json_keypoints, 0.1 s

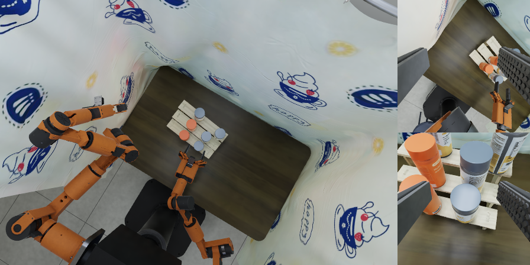R 496 43 201, 76 10 -64, 13 -99 -1, 72. L 460 371 533, 31 2 -95, 63 -76 18, 73. Camera 457 7 1520, 9 5 -100, 51 -86 0
{"right": {"points": [404.8, 29.9, 277.8, 489.9, 88.0, 201.1, 501.6, -3.0, 200.1]}, "left": {"points": [422.6, 368.2, 646.8, 488.6, 336.1, 541.1, 430.4, 406.2, 524.1]}}

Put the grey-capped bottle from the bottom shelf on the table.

{"right": {"points": [409.0, 31.4, 264.3, 494.0, 88.9, 187.1, 505.7, -2.1, 186.6]}, "left": {"points": [422.5, 368.1, 646.7, 488.6, 336.2, 541.1, 430.4, 406.2, 524.1]}}
